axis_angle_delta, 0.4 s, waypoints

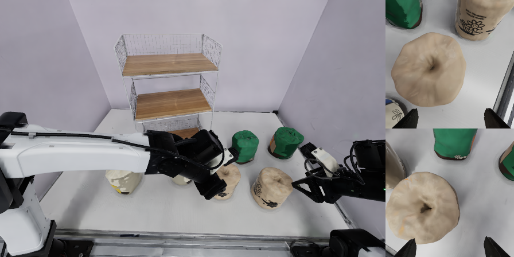R 175 -341 162, 55 32 -77, 49 -87 0, 70. L 174 -69 152, 24 -55 -80, -91 -42 2, 71. Camera -87 6 590, 76 0 -66, 2 -100 2

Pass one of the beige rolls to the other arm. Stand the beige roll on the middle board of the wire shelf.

right position: 0.0 0.0 0.0; rotation: -0.07 0.52 -0.85 0.1; gripper: 7.0
left position: 0.2 -1.0 1.1; rotation: -0.64 -0.74 -0.21 2.4; gripper: 7.0
